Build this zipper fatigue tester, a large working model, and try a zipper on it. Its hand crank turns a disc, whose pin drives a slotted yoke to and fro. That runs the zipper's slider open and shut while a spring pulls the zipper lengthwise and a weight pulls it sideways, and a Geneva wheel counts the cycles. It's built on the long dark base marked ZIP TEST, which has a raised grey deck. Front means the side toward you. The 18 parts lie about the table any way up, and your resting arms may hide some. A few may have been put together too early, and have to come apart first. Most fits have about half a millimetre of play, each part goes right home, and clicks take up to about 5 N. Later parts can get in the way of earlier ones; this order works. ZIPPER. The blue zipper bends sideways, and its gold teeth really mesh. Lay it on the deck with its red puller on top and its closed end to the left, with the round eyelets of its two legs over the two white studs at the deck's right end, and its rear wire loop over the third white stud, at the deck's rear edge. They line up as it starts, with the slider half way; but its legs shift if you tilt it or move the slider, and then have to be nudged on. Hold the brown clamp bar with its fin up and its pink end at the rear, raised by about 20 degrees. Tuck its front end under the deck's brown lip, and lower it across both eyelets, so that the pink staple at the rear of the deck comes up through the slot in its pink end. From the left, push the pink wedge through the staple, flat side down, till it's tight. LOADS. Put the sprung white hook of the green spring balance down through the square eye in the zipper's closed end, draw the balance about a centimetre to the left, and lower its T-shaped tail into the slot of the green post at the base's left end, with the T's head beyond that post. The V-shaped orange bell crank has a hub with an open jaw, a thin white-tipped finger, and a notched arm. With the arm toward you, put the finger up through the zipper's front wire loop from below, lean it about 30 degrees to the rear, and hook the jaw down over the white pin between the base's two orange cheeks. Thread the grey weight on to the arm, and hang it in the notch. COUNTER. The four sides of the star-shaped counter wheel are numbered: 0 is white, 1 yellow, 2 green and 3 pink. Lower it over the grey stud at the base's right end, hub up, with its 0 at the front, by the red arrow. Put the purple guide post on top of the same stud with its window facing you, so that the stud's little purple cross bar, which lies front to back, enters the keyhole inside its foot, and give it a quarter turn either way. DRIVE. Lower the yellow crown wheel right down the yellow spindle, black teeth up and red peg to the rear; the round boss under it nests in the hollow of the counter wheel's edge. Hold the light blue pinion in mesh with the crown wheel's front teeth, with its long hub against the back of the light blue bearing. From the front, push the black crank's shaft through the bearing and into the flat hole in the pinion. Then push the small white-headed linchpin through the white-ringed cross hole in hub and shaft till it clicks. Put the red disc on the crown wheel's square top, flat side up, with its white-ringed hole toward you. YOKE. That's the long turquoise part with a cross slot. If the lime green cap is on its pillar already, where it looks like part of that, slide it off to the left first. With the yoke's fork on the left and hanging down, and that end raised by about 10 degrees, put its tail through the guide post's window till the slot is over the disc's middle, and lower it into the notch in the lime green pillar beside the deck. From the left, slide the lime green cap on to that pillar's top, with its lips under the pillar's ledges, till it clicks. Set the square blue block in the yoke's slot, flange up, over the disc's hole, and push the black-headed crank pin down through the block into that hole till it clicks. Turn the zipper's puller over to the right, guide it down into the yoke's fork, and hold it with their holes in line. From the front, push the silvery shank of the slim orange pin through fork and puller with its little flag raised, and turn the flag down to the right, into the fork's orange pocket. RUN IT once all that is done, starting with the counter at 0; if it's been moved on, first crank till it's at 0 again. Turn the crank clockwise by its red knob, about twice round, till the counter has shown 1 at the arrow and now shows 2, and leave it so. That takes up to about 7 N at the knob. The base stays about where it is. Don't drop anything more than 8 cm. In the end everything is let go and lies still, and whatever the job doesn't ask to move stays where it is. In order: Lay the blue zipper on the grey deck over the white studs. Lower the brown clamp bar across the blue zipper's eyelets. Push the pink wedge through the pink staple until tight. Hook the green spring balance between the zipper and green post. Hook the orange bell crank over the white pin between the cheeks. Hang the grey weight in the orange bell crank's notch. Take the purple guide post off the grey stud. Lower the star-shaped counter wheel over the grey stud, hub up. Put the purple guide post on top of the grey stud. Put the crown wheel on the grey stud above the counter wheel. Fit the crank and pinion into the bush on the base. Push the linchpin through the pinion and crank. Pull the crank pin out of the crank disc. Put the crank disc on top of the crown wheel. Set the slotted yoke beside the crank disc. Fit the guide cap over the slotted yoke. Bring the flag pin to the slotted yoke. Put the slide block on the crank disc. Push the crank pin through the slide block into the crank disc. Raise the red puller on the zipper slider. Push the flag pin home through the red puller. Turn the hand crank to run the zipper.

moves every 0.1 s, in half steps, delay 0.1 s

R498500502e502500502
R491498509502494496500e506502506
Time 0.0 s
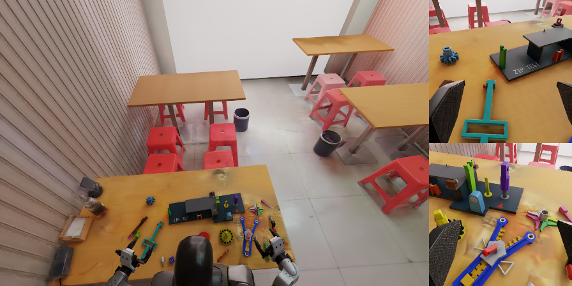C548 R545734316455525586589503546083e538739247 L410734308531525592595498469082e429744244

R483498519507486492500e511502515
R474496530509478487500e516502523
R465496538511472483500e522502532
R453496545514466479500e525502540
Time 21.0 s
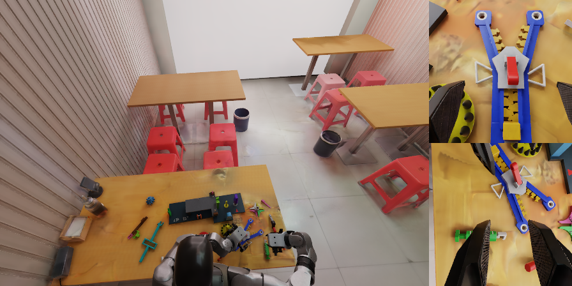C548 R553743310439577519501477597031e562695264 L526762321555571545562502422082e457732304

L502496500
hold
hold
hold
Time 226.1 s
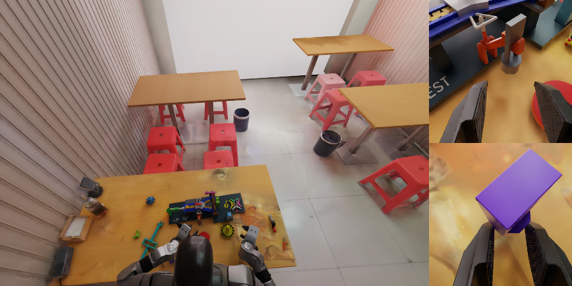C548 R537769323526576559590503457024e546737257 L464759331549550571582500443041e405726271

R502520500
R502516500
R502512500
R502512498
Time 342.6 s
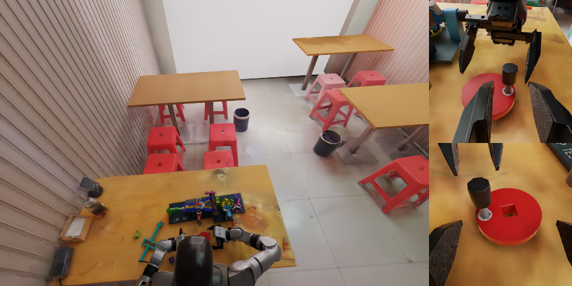C548 R479769318408540500501503600081e550722298 L473759314595525519520500402030e416741260

R472520504 L536516507
R486514505 L522512504
R496508504 L510508503
R502504504 L502506502
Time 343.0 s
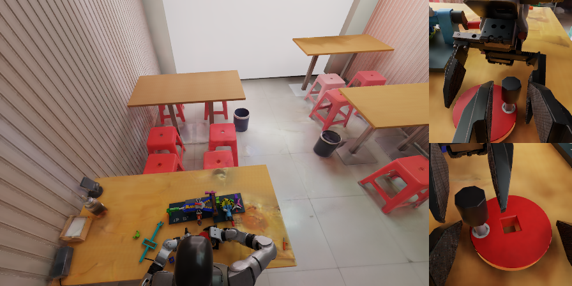C548 R474771318408540500501503600081e547725299 L478761314595525519520500402030e419743262

L502504504
R500500502502500500471 L500504504500500502477
R500500500502500500471 L500504502500500502477
R500500500502500500485 L500504502500500502490
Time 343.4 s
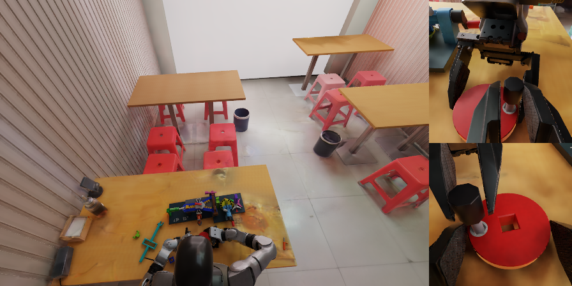C548 R474772319409541500501502600067e547725299 L479761315595525519519500402016e419743262

R500500500502500500488 L500504502500500500492
R500500500500500500488 L500502500500500500492
R500500500500500500488 L500502500500500500492
hold
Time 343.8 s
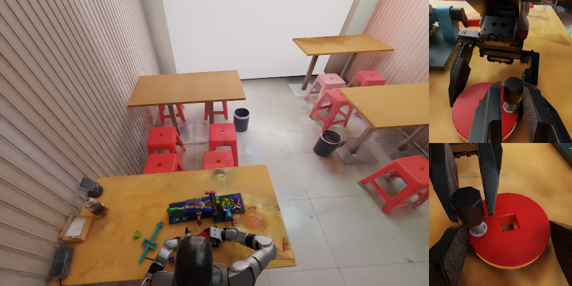C548 R474772319409541501501501600066e547725299 L478761315595526519520499402015e419743262

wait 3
L500494500
L502492502502500498490
L502488502
L504484502502500496490
L502480502
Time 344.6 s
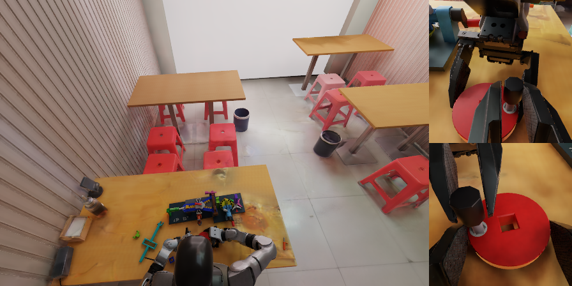C548 R474772319409541501501501600066e547725299 L479761315595526519519500402015e419743262

L500476502
L500474500
L500472500500500498490
L498476500
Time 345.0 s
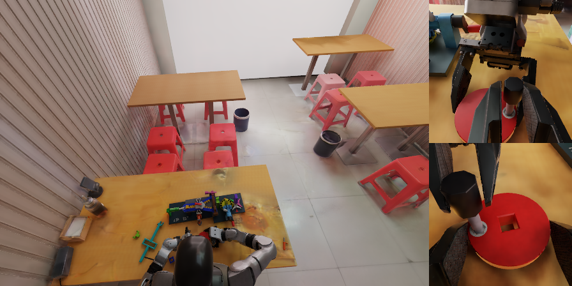C548 R474772319409541501501501600066e547725299 L479758315595525519519500402015e418743262

L496480500
L498486502
L498492502
L498494502
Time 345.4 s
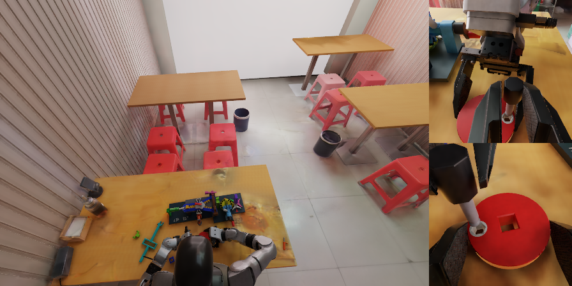C548 R474772319409541501501501600066e547725299 L479756314595525518519500402015e417742262

L498494502
L498496502
L498498502
hold
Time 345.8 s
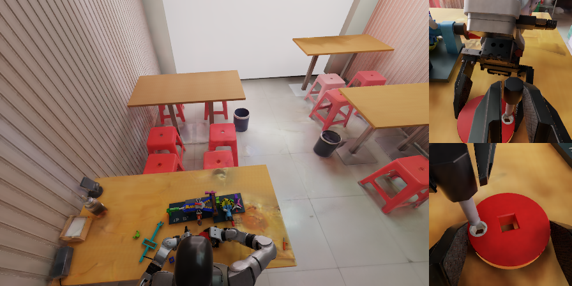C548 R474772319409541501501501600066e547725299 L479755314595525519519500402015e417742262

hold
hold
hold
L472496504500502506490
L443492508501504510490
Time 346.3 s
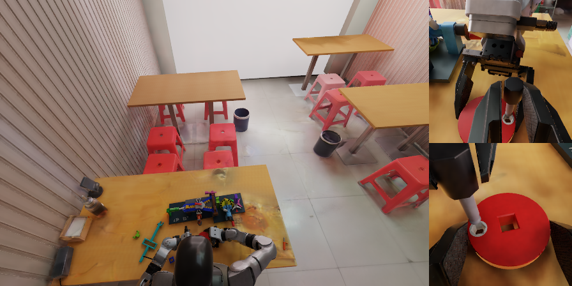C548 R474772319409541501501501600066e547725299 L478755315595525519519500402015e416741263

R500500500500500500515 L425492511507516537490
R500500500500500500515 L423492510516528557490
R500500500500500500511 L421498508519534572490
L421506506518534576490
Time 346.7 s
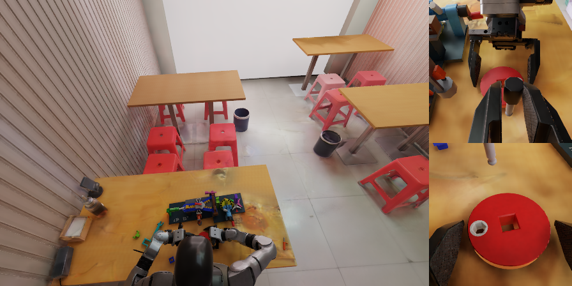C548 R474772319409541501501501600079e547725299 L466753317588547510506510401015e409733268

L419514506518534578490
L417520504516534577490e475426538
R500500500499506484500 L415530504516534577490e482430531
R500500500496512468500 L414536502516536579490
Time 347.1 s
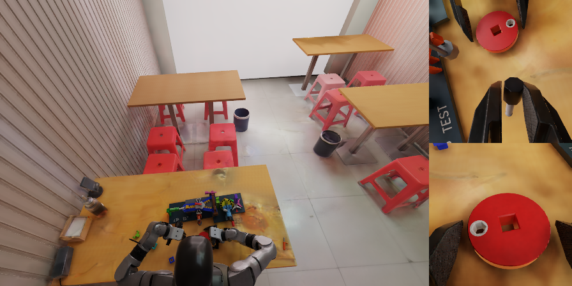C548 R474772319409542501502501600080e547724300 L452754318558582501477518404015e403721276

R500500496495516458500 L416546500516536577490
R503504492491518457500 L412548503520536580490
R505506492491518455500 L419544506519532572490e499476514
R507506492491518453500 L429540507517528565490e501478514
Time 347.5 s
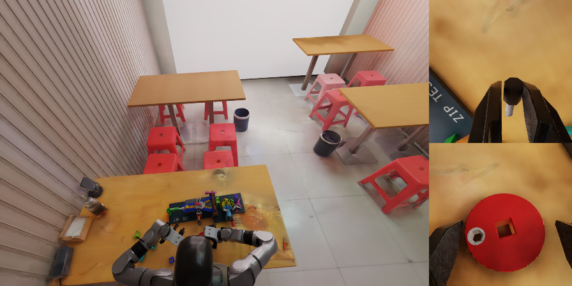C548 R474771320422562508511500599080e546718304 L439762317516599502449510415015e402715279

R507506492493520453500 L454534503511518545490
R508504495493520453500 L474532498508510529490
R508504495494512469500 L488524503507504515490
R508502497495506486500 L491520507505500508490
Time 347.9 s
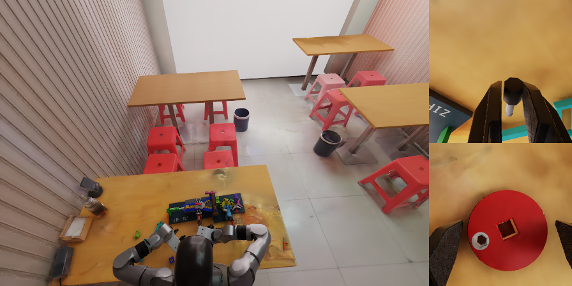C548 R474771319442580514521498598080e541715310 L432768316492599507437501422015e402713281

R506500502 L491520507e501498508
R500496504 L491520509e501496508
R500496504 L491518507
R500496504 L492514505
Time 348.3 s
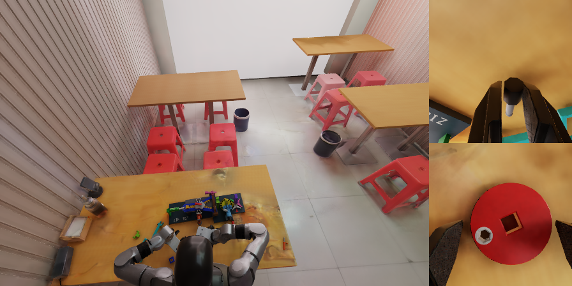C548 R475772318446583513522499598080e539715311 L432771316491599508437500423015e403713282

R500498504 L493508510
L493506510
L495506508
L495502508
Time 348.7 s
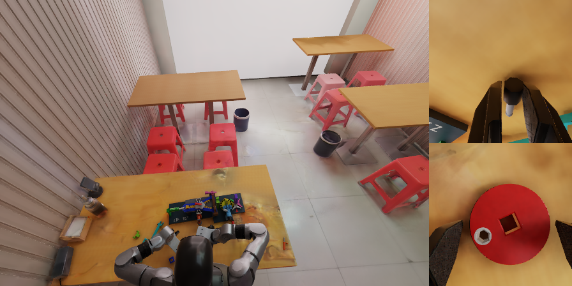C548 R475771319446583513523499597080e539715311 L432773316490599507437500422015e403714282

L493500510
L493500510
L493500510
L495500508
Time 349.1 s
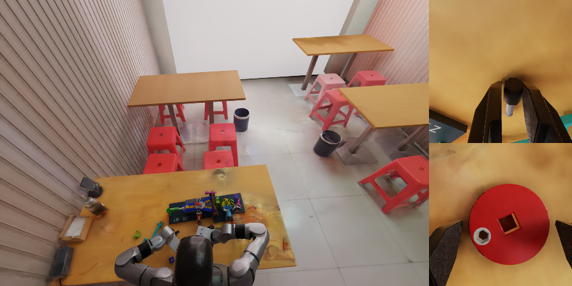C548 R475771319446583513523499597080e539715311 L432773316490599508437500422015e403714282

L498500504
hold
hold
hold
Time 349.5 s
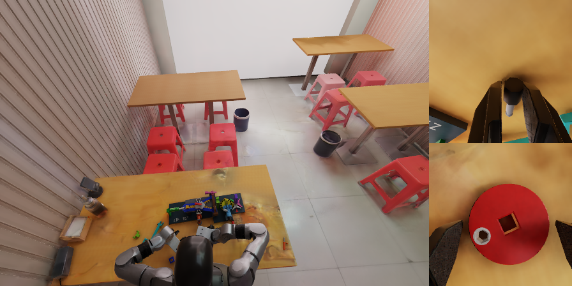C548 R475772319446583513523499597080e539715311 L431773317489599509437500422015e403714283

R498502502498500500500
R496504502494500500500
R496502502494500500473 L500500500500500500516
R498502498496500500473 L500500500500500500516
R500502496498500500486 L500500500500500500511
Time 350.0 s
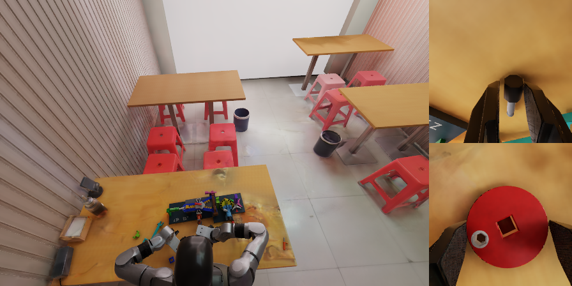C548 R475772320446583513523500597067e539715311 L431773317489599509437500422024e403714283

R498502496498498500488
R498502496498498500488
R500500496498500500488
R500494496 L502490498
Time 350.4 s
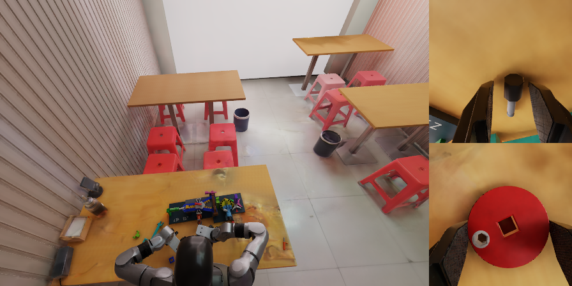C548 R475772320446583512523501597065e539715311 L431773317489599509437500422030e403714283

R500486496 L504482496
R500470498 L506464494
R500456502 L504450494
R500458500 L507448492e496458502
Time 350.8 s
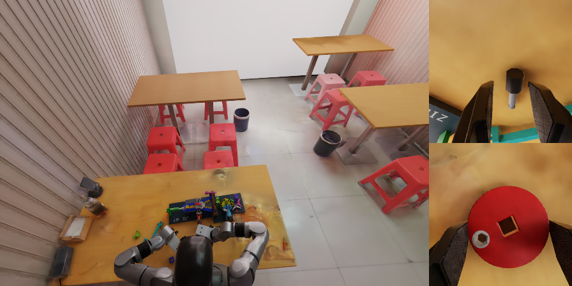C548 R475769319446583511523502597066e539713312 L432769317489599510437501422030e403713283

R498464498 L507452492e496458502
R498480498 L503476486494500498500
R500490498 L503496484492498497500
L501500490
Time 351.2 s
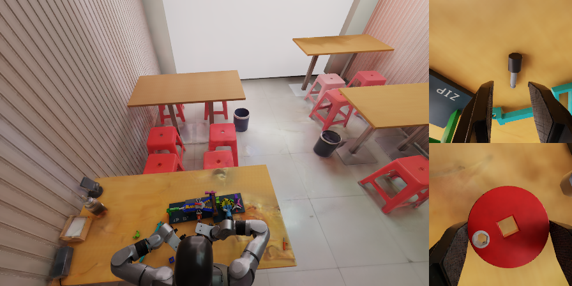C548 R475764319446583511523502597066e539710312 L433762317490599511437502422030e402707283

L500500494
L500500494
L498500496
hold
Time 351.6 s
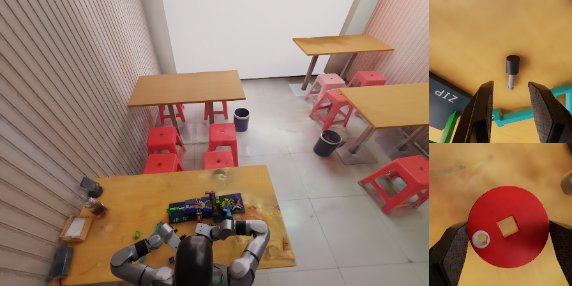C548 R475763319446583511523502597066e539710312 L433762317490599510437502422030e402707283

hold
hold
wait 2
R517480509 L514498495495496488506
R537458519 L529496490488494477506
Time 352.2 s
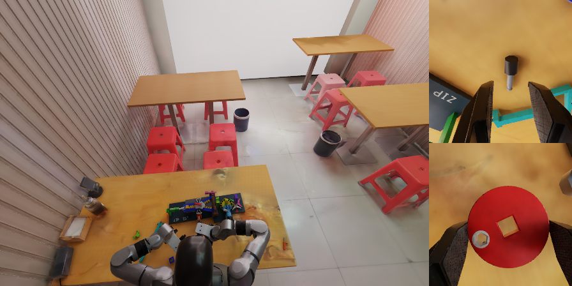C548 R476763319446583511523502597066e540708312 L433762316491599509438501422031e402707283

R553446536 L551504486479484454500
R557448544500498502490 L567514483473474438500
R558454558 L569512485473464430500
R559456569504502500490 L565504493477460428500
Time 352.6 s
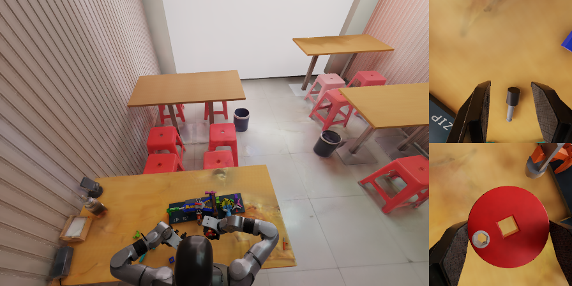C548 R485754325446583511524502597066e546701307 L441764313517598495448505415035e402707281

R557458574 L548496500483454429500
R560460579 L535492509485450431500
R564464587504504500490 L515486517491444435500
R567468591502506498490 L500484522494438439500e494488469
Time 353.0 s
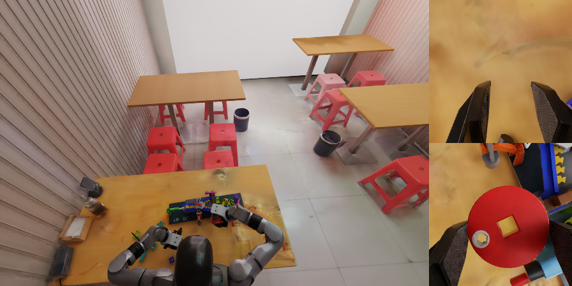C548 R495746338445583512524502597066e549696304 L448765311556582494478508403035e401709276

R563474591504506498490 L474484524498432446500e494482467
R558480586 L460486519498430448500
R547490574 L435492511501426454500
R537498565 L417492512505422460500
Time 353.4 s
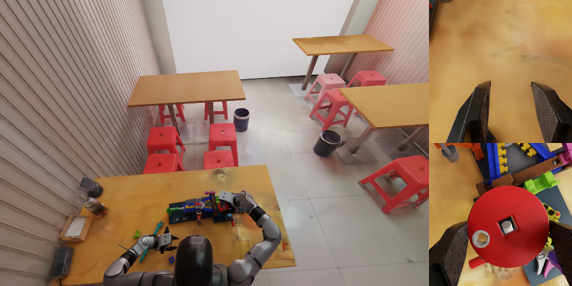C548 R503742352445582514526501597066e546696307 L442764313577561519521504402035e400707270

R525508548 L392494500508418471500
R513514537 L376496491510416477500
R506518529 L366498472509418487500
R506520525 L361498460509420493500
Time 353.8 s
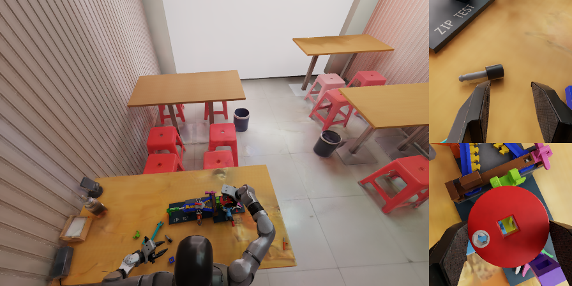C548 R505743360445582515526501597066e542698311 L424765311568547556565497424035e400707263

R508520525 L372500446508430499500
R508520525 L382502441506438504500
R509514517 L411506451504454506500
R511506509 L437510459502468506500
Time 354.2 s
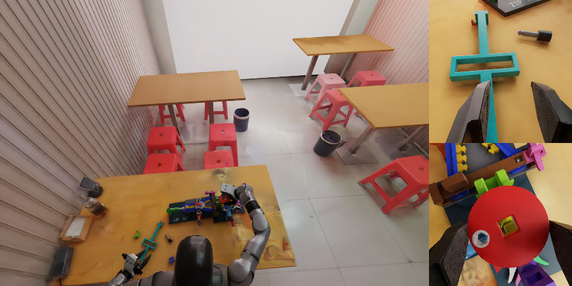C548 R505746364444582515526500596066e538700314 L403765302540542581590498457035e400710256

R510502505 L466508475500484506500
R508502503 L481508483496492504500
R508502503 L491506487496498502500
R506502500 L493506485494498502500
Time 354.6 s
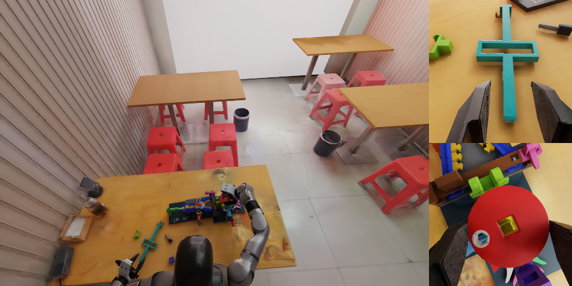C548 R505747364445582515527500596066e537701314 L398765300531541586594500466035e401712254

R506502502 L495508486494498502500
L495508486494498502500
L497506490
L497504492
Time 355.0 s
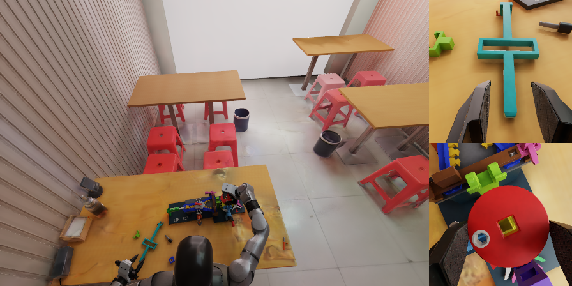C548 R506747365446582516527500596066e537701314 L397766299531542585594500466035e401712254

L498504496
hold
hold
hold
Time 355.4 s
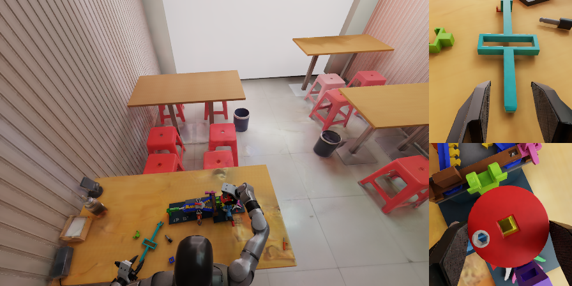C548 R506747365446582515527500596066e537701314 L397766298531543585594500466035e401712254

hold
R500500500
R500502500
R500504500502502502490
R500506498
R500506498
R500504498
hold
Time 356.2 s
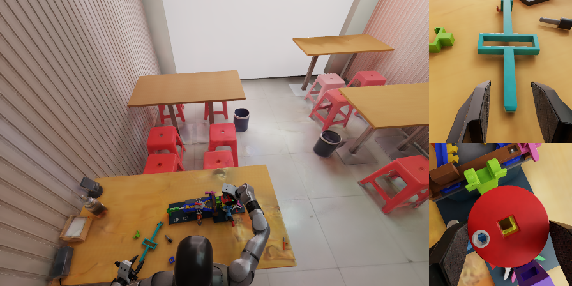C548 R507748365446583516527499596066e538701314 L397766298531543585594500466035e401712254

hold
hold
hold
R498502500
R498504500
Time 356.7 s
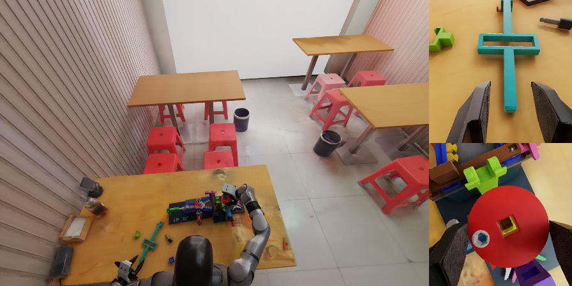C548 R507748364446582516528499596066e538701313 L397766298531543585594500466035e401712254

R500506500
R498506500
R498508500
R498508500
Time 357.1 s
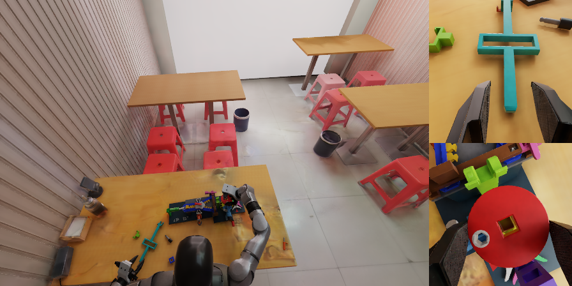C548 R507749364445582516528499596066e538702313 L397766298531543585594500466035e401712254

R498510500
R500512500
R500514500
R500514500
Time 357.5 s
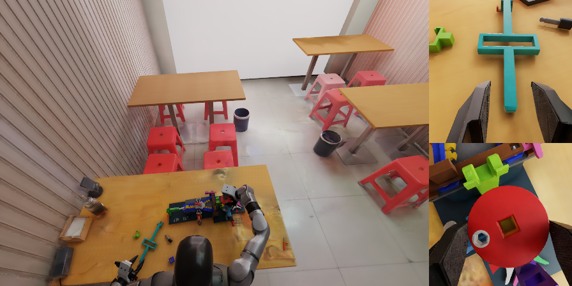C548 R506751364445582516527499596066e538703314 L397766298531543585594500466035e401712254

R500514500
R500512500
R502510498
R502510498
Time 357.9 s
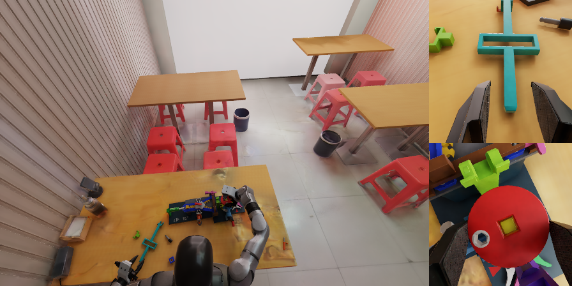C548 R506752364445582516528499596066e538704314 L397766298531543585594500466035e401712254

R502508498
R502508498
R502508498
R502508498
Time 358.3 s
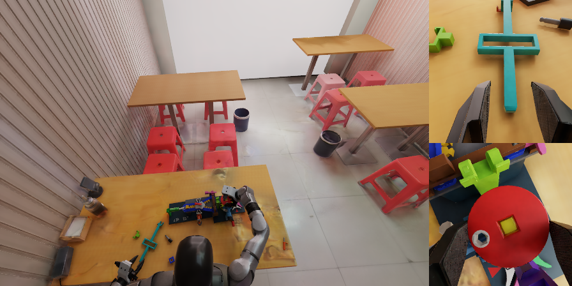C548 R506753364444581517527499596066e538704314 L397766298531543585594500466035e401712254

R502508498
R502508496
R502508496
R502508496
R504506498
R500502500
R498496502502500500490
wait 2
R500498500500500500518
R500498500500500500518
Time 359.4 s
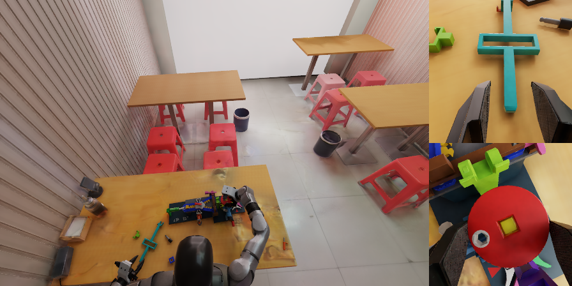C548 R506753365445582517528498596068e538704314 L397766298531543585594500466035e401712254

R498496500500500502512
hold
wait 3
R504492498
R510486499
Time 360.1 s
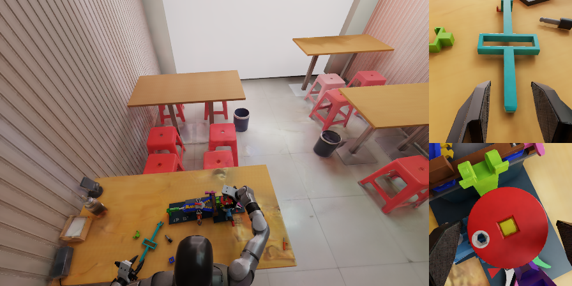C548 R506752365444581517528498596082e538704313 L397766298531543585594500466035e401712254

R516474495
R521464493
R521462492
R519466489
